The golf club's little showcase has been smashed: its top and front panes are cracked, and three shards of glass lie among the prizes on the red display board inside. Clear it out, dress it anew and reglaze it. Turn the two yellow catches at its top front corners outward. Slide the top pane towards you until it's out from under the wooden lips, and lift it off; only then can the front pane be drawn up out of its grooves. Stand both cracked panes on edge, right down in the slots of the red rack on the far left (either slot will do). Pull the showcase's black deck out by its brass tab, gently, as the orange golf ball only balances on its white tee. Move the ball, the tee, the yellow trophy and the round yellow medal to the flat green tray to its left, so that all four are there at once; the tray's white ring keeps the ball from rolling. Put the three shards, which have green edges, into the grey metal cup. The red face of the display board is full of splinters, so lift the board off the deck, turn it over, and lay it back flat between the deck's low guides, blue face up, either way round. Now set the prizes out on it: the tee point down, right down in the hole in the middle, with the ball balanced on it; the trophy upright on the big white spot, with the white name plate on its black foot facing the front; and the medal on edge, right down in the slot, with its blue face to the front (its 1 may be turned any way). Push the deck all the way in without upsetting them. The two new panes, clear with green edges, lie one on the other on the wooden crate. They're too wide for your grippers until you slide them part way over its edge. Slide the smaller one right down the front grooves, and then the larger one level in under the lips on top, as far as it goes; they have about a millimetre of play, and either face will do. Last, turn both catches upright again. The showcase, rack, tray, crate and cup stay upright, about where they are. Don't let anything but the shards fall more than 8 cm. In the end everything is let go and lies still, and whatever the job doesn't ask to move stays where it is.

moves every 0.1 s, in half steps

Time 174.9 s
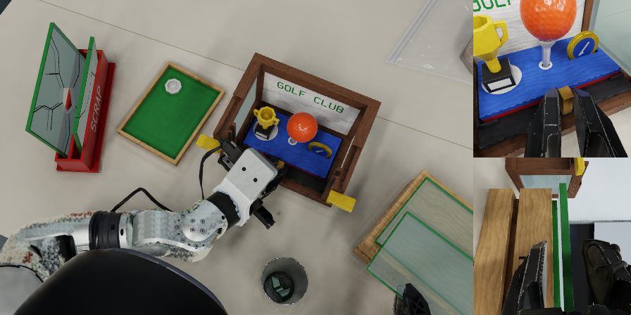C569 R554652267486499599500400499030e559609207 L519663312568534565569501428011e442644277

L507500514500494500490
L502502512
L501502506
L501500506
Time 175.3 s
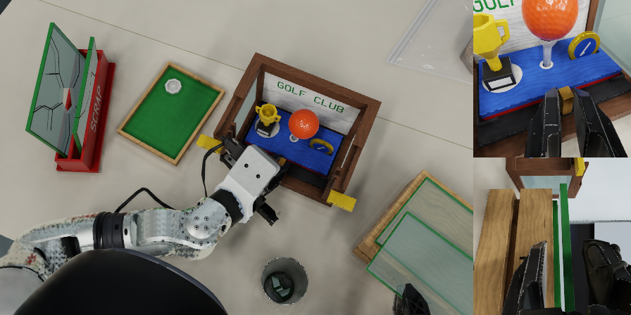C569 R554652267486499599500400499030e559609207 L520663313567534566570500429011e444645277

L501502506
L500502504
L500502504
L500500504
L500502504
L500500504
L500500504
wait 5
R500500500500500500470 L502500504500500500517
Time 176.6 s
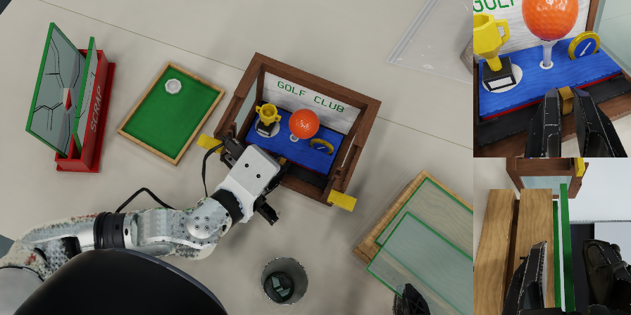C569 R554652267486499599500400499023e559609207 L520664313566534566571500429013e444645276

R500500500500500500470 L502500504500500500517
R500500500500500500484 L503498501500500500513
R500498500500500500495 L503496501
R501498502500500500495 L503496501
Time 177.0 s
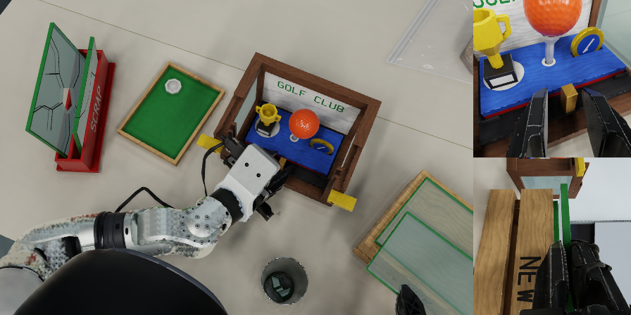C569 R554652267486499599500400500006e559609207 L520664313566535566571501429027e444645276

R500498500500500500495 L503496501
L503496501
L490488489
L477480478
L465472459502514495500
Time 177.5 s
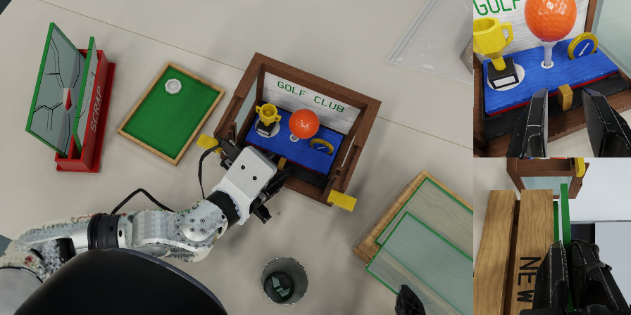C569 R554652267486500599500400500006e559609207 L518662311567534566570501428027e440644276

L454474456504524491500
R502486499 L443468446507542483500
R501472497 L439458439509554475500
R495460496 L423440443513564468500
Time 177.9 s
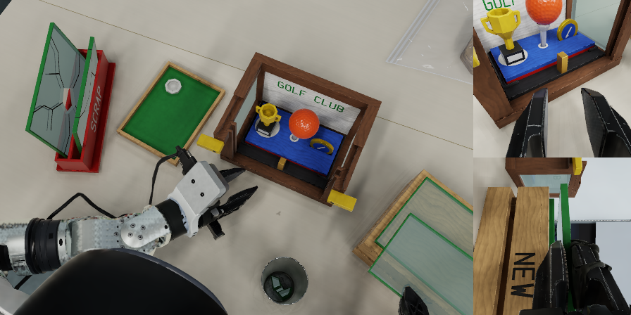C569 R554650266486501599500400501006e559606206 L505659303583528549551499414027e423636273

R488456495 L417426449513568464500
R477450521500498504495 L420426476513556468500
R470444545497498506495 L428432504509540475500
R458426576491498509495 L449448520505522484500
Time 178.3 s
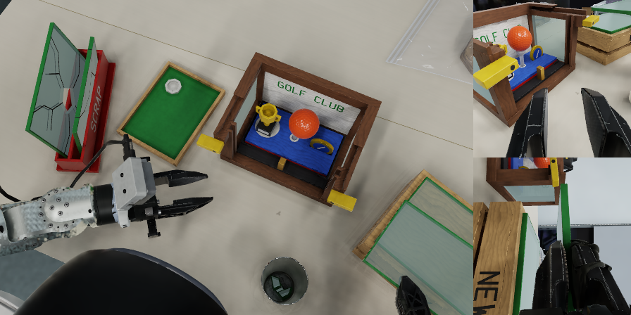C569 R550642270484504599502400504006e558599205 L492648298597512520520500402027e412622270

R456418588486500512495 L462468522503510492500
R443410598480498517495 L479486516e495494494
R440416597473498521495 L487498509e495500491
R431420597458496528495 L493500508
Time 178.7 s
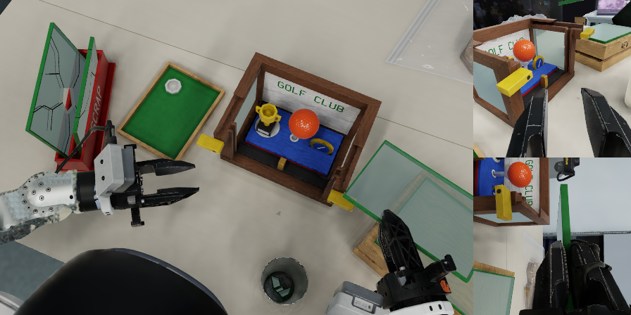C569 R542628287483518597509402519006e558593207 L489645300598508516516500401027e411619270

R427428597446496535495 L495504507
R421442586435496541495 L494506505
R420456576428496544495 L494506505
R438472559426500543495e496508631 L494504505
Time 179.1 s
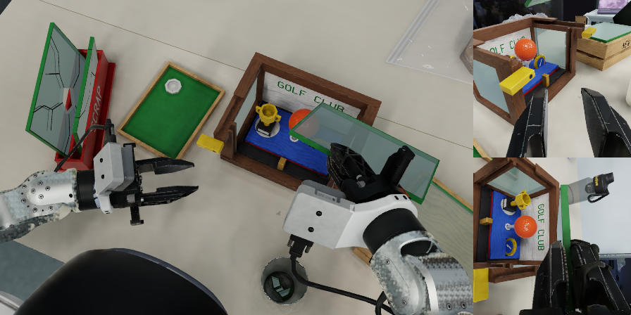C569 R526620302470549582527422557006e559594223 L489645300598508517517500401027e411619270

R443478550426500543495e479502628 L496502502
R454478542432502542495
R452472538438500541495
R460480532445502538495
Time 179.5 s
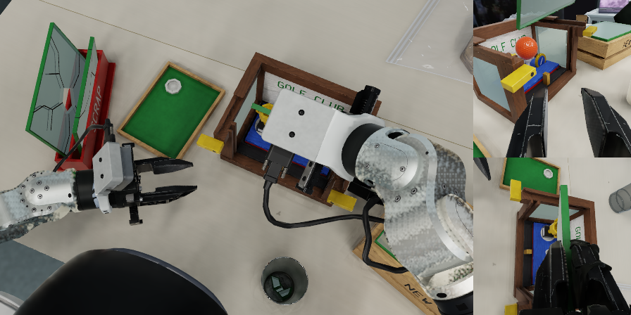C569 R516619308455571554539462584006e554593243 L488645300598509517517500401027e411619270

R459486526450500533495
R465486523458500528495
R469482523464500526495
R477482517474500520495
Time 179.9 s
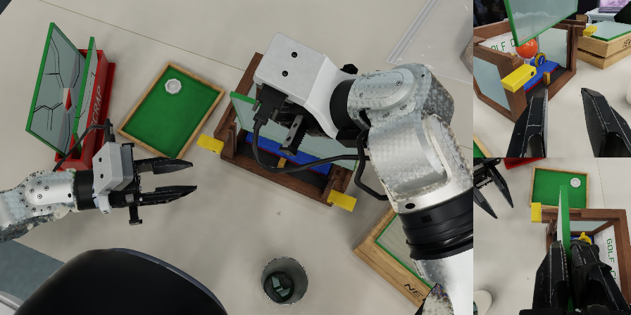C569 R510620311443576532543494590006e545591253 L488646300598509517517500401027e411619270

R480480513483498516495
R491480509495498507495
R489480506
R493480504505498502495
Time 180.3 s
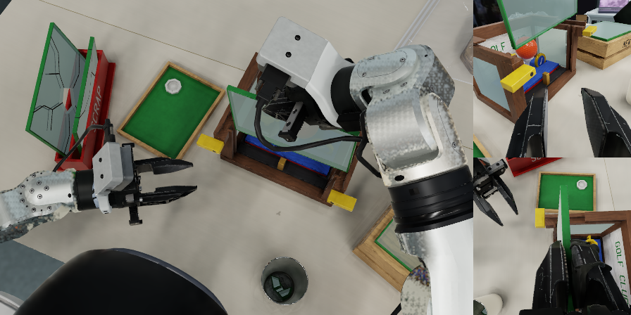C569 R510620313440575528544502590006e542590256 L488645300598509517517500401027e411619270

R490480503505496502495
R490480503505496502495
R490480503505496502495
R490484503
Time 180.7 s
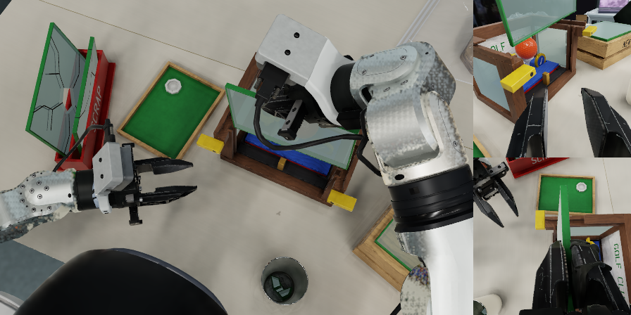C569 R509619313440574529543501590006e542590256 L488645300598509517517500401027e411619270

R492488502
R496494500
hold
hold
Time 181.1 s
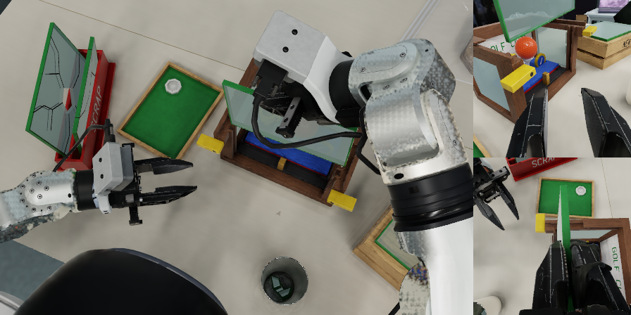C569 R509618313439574529543500590006e541590256 L488645300598509517517500401027e411619270

hold
R500508500
R499518498
R499524498
R500526500
R499522498
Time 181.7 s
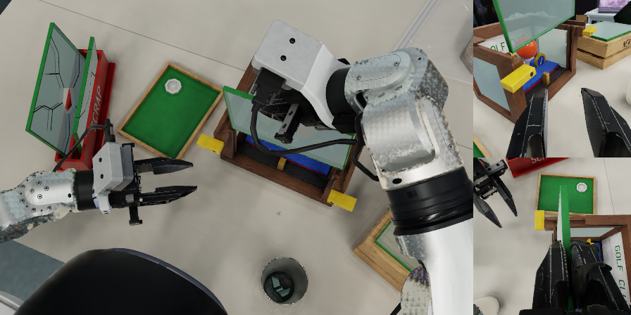C569 R509621313440574529543500590006e542592256 L488645300598509517517500401027e411619270

R499520498
R496514500
R494508501
R492504502
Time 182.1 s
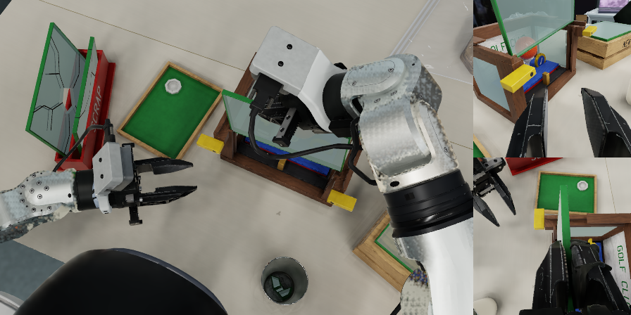C569 R508623313440574529543499590006e543593256 L488645300598509517517500401027e411619270

R492504502
R497504499498500505495
R498506496500498509495
R500506496502498512495
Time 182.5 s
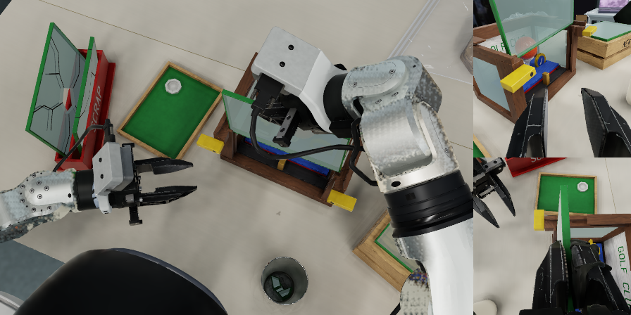C569 R508624313438573529543500590006e543594256 L488645300598509517517500401027e411619270

R503506496504498512495
R502504495504498512495
R502504495504498512495
R502506495502500508495
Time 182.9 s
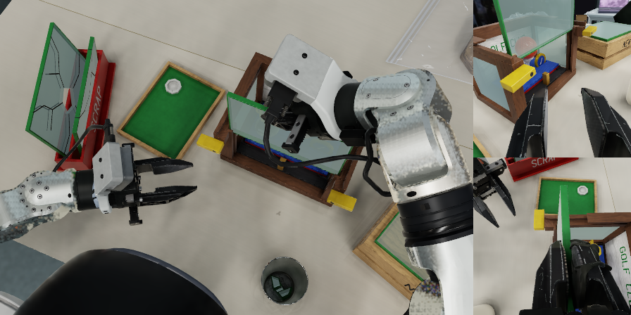C569 R510625313434569531543500590006e546596254 L488645300598509517517500401027e411619270

R498506496501498506495
R499508498
R499512498501498506495
R501514497
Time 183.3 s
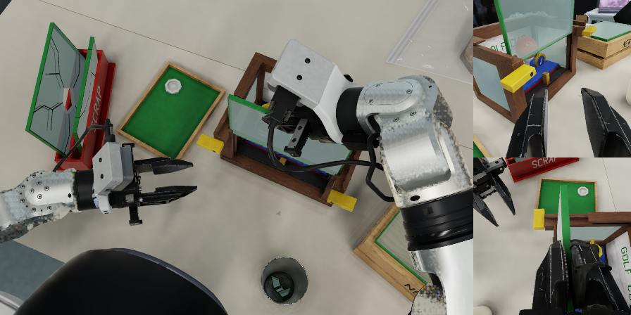C569 R510626312433567531542500591006e546597254 L488645300598509517517500401027e411619270

R499516498
R499508498
R497504499
hold
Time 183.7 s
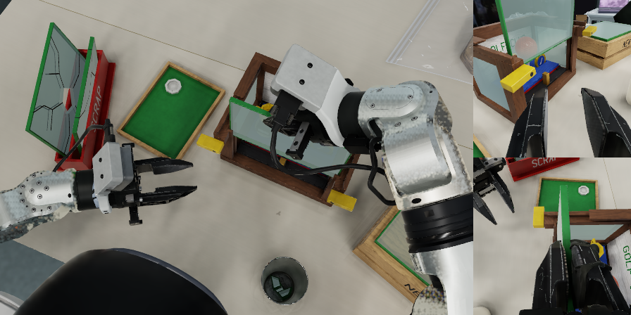C569 R510627312432567531542501591006e547599253 L488645300598509517517500401027e411619270

hold
hold
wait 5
R499512498
R499526498
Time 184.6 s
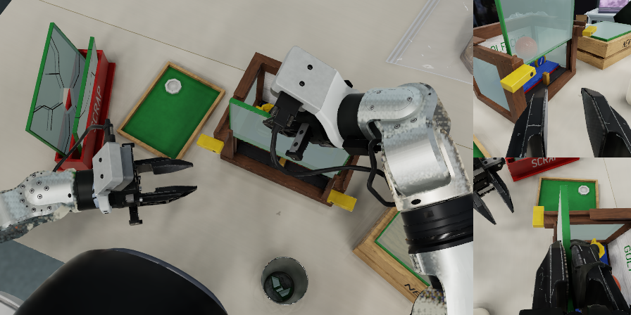C569 R510629312432566532543501590006e547600253 L488645300598509517517500401027e411619270

R500534500
R500536500
R498538501
R498538501
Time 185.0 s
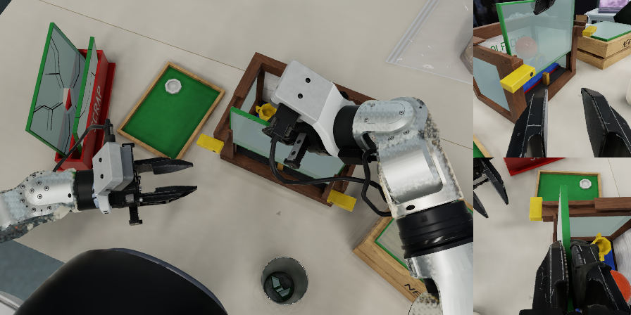C569 R510635313432566532543501590006e548603253 L488645300598509517517500401027e411619270

R500538500
R501538502
R501536502
R501532502
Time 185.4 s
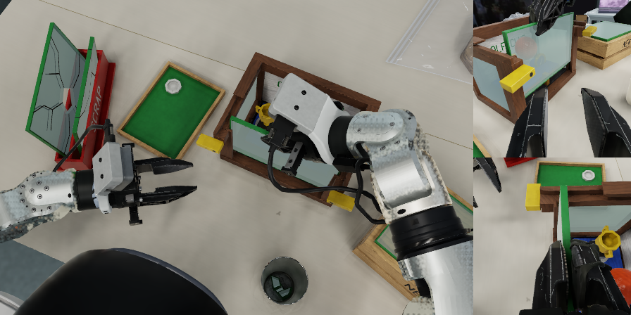C569 R510641313432566532543501590006e547607253 L488645300598509517517500401027e411619270

R501524502
R501522502
R500522500
R499522498
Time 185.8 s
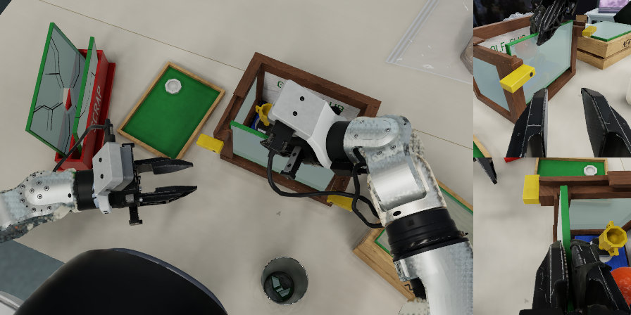C569 R510644313431566532543501590006e547608253 L488645300598509517517500401027e411619270

R499522498
R500520500
R502516499
R502510499
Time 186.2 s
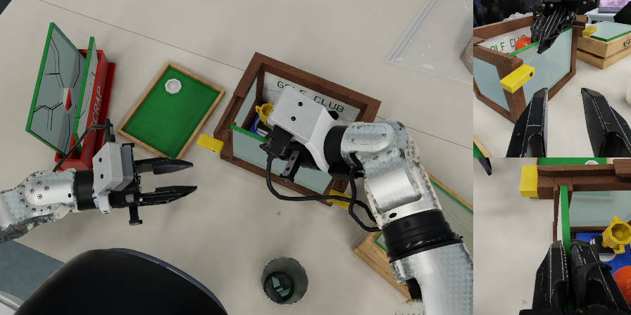C569 R510647313431566532543501590006e547610253 L488645300598509517517500401027e411619270

R502506499
R502506499
R500506500
R500506500
R502506499
R499504498
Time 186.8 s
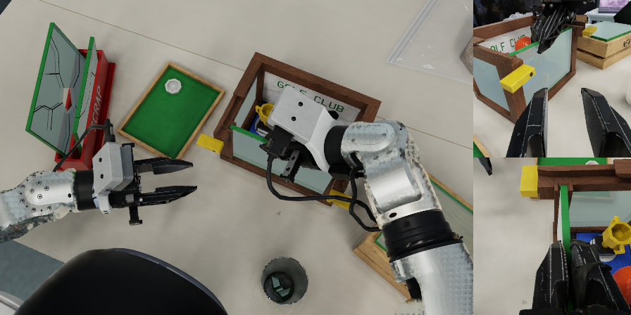C569 R510647313431565531542501591006e547610253 L488645300598509517517500401027e411619270

R499504498
R499504498
R499504498
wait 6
R506486495500500500540
R512468494500500500540
R535440484498504501540
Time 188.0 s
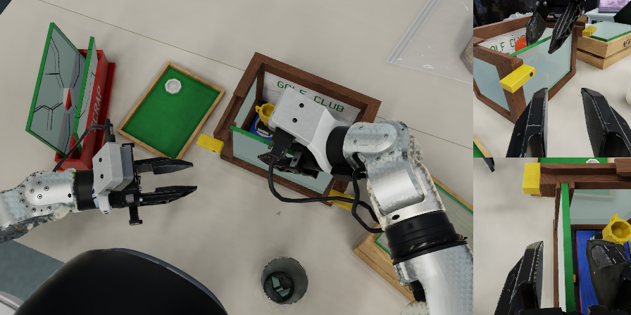C569 R512645312433567531542500591043e548608252 L488645300598509517517500401027e411619270

R557418479498506501540
R579412465494510501534
R591416459491512500519
R607432455486522498505
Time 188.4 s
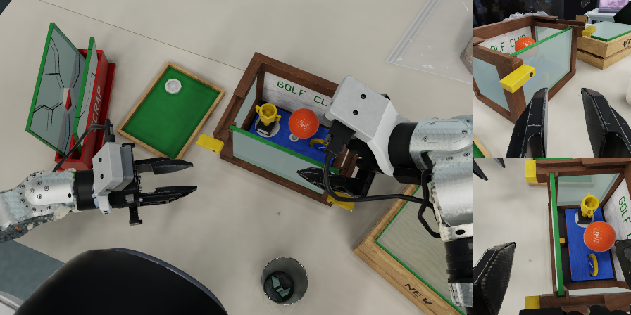C569 R527632306436570533548502588083e553600245 L488645300598509517517500401027e411619270

R614446454482528496500
R624480453475540491500
R634506450470548486500
R630538450465556485500
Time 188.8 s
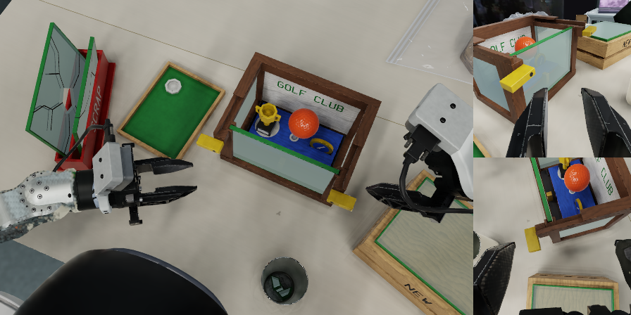C569 R548629298449579535566510574083e556595240 L488645300598509517517500401027e411619270

R623556454464558483500
R609568459464558483500
R606576460464560483500
R583566468469550484500
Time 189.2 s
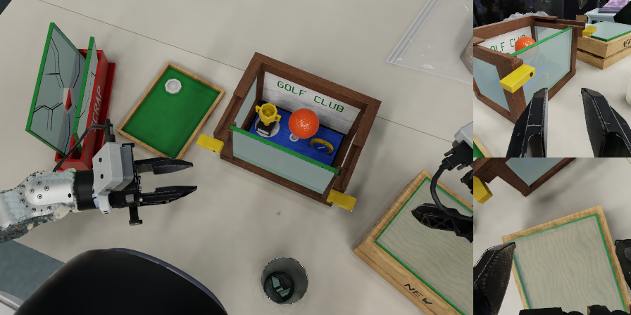C569 R565641291468590530587515547083e556597240 L488645300598509517517500401027e411619270

R569552473477542487500
R551534478484530490500
R542524480487524493500
R527512486493516495500
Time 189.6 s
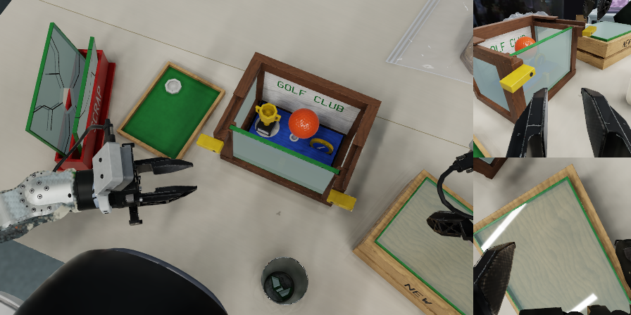C569 R572648289477594525594514532083e555599243 L488645300598509517517500401027e411619270

R519504488496510497500
R511500492499506498500
R510500493
R510500493
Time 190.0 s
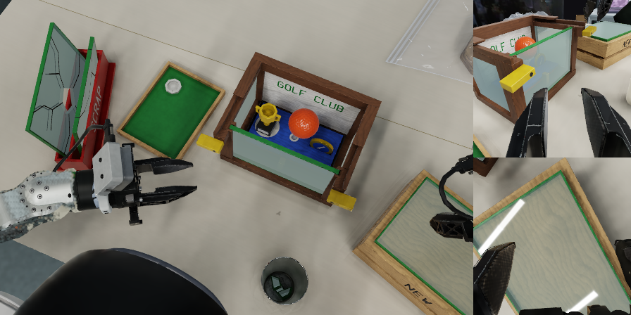C569 R573648288479594525594513531083e555599244 L488645300598509517517500401027e411619270

R508498494
R504498495
R504498498
hold
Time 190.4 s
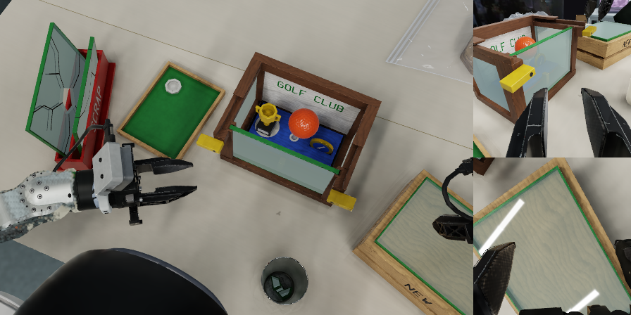C569 R574648288479595525595513529083e555599243 L488645300598509517517500401027e411619270

hold
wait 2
R498510501
R496520500
R496526500
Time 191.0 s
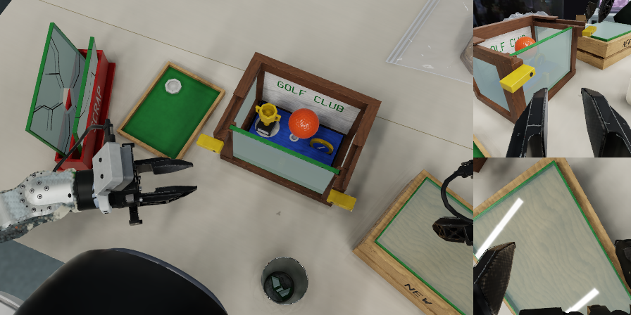C569 R574650287480595524595512529083e555600243 L488645300598509517517500401027e411619270

R495524498
R493516495
R488510490
R482504482
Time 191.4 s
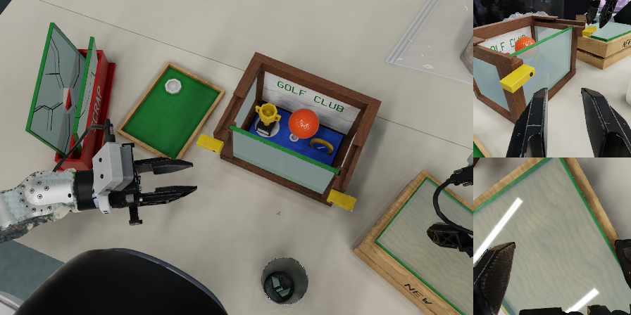C569 R574653286481595525595511529083e556601240 L488645300598509517517500401027e411619270

R475504479
R471504475
R464506474
R465506471499500507500
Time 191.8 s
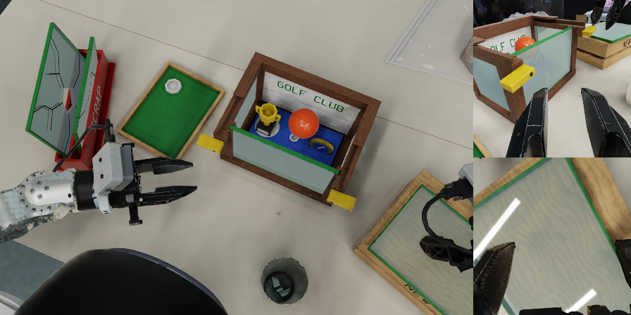C569 R570653282482595526595510529083e559600234 L488645300598509517517500401027e411619270

R464506474499500507500
R479496491499500507500
R493488504
R502480508
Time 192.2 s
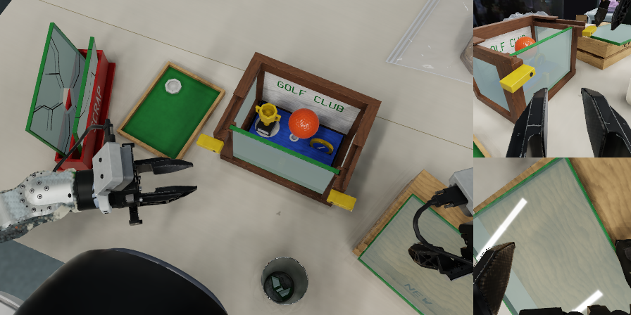C569 R567652280478594525595514529083e560599231 L488645300598509517517500401027e411619270

R505474506
R505474502
R504480498
R505488497
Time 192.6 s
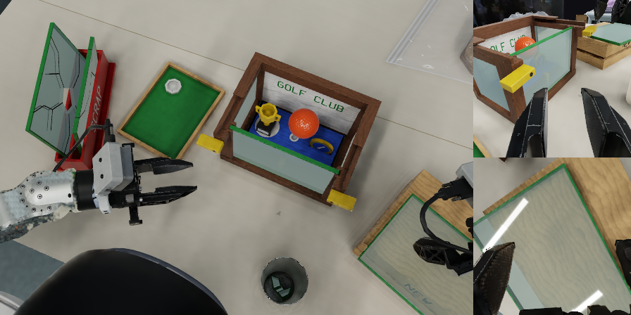C569 R567648281478594525594514529083e559598232 L488645300598509517517500401027e411619270

R504494500
hold
R503498501
hold
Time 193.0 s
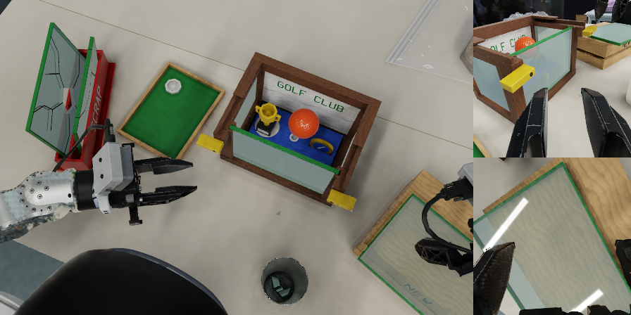C569 R567648281478594525595514529083e559597232 L488645300598509517517500401027e411619270

hold
hold
hold
hold
hold
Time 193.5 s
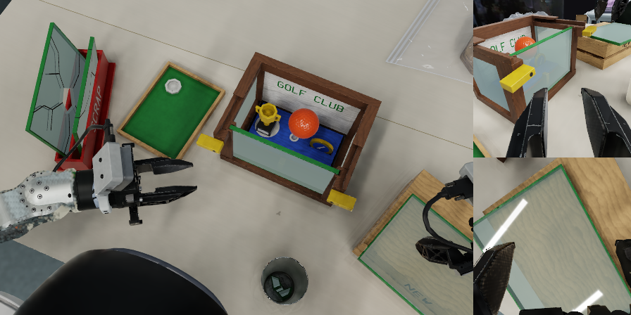C569 R567648281478594526595514529083e559597232 L488645300598509517517500401027e411619270

hold
hold
R494500492509492491460
R486498487518484484460
R465494480535468473461
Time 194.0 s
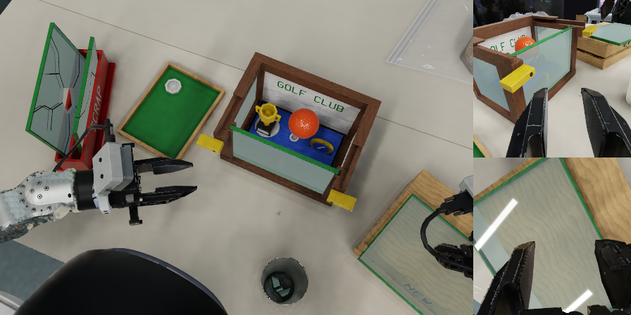C569 R569648277485594530594504533044e560597225 L488645300598509517517500401027e411619270

R449490479547458464480
R435484484556452460492
R434482490559452458500
R440478489562456459500
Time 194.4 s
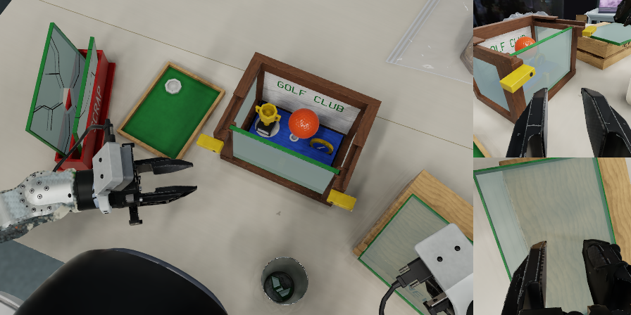C569 R563647271501584554580468550030e557591206 L488645300598509517517500401027e411619270

R441480486565458459500
R447482480563462460500
R449486475562466463500
R453490470558468465500
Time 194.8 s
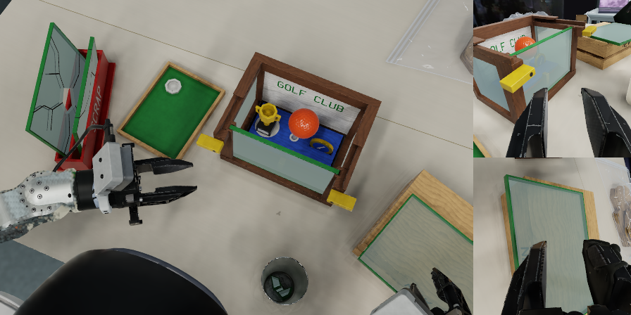C569 R557644268507557582556430544030e551584199 L488645300598509517517500401027e411619270

R461492464557472463500
R463494459557472461500
R466496457556472457500
R472502456556474452500
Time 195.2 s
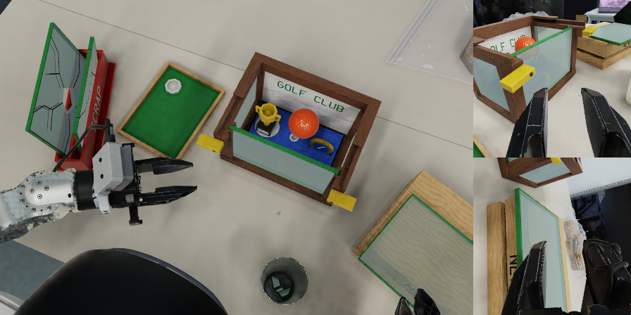C569 R552642263502521598529406520030e554590200 L488645300598509517517500401027e411619270

R473508458555476451500
R483532473539484459500
R497550486524494465500
R504558500507502478500
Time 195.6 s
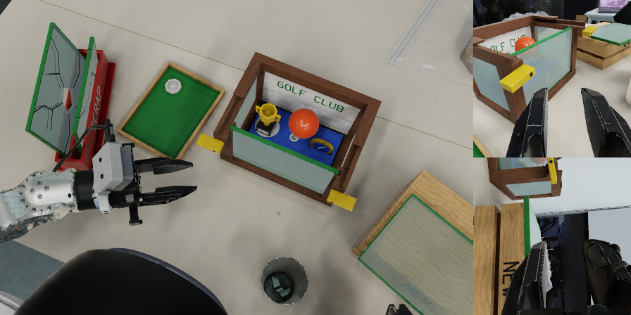C569 R549646261495496600505400496030e558604203 L488645300598509517517500401027e411619270

R509558504495508487500e495554494
R508546503491508496500e494534489
R509530504495506496500
R505514504
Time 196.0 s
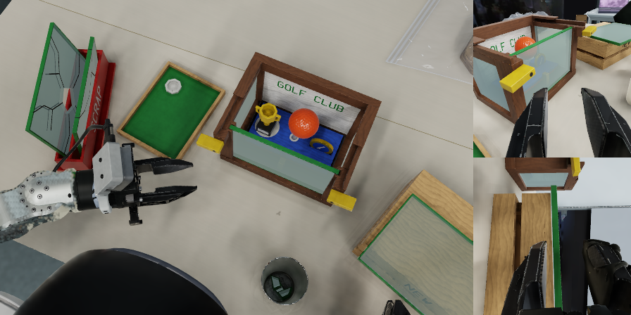C569 R551652262499497600500400497030e557611202 L488645300598509517517500401027e411619270

R498514496
R496510493495500503500
R496510493495500503500
R496510493496500505500
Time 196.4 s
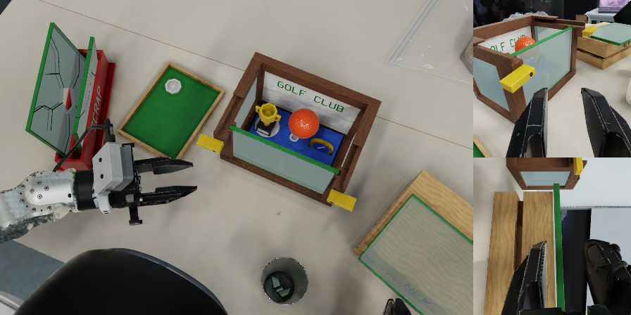C569 R551653263499497600499400497030e557612203 L488645300598509517517500401027e411619270

R496510493495500503500
R496510493
R496506493
R497504495
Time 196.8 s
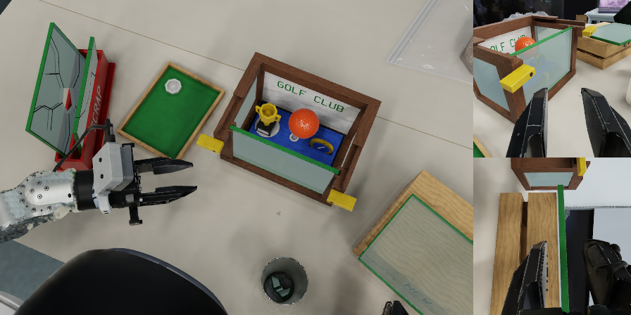C569 R550654262499499600500400499030e557612202 L488645300598509517517500401027e411619270

hold
hold
hold
R499498521
R498498539
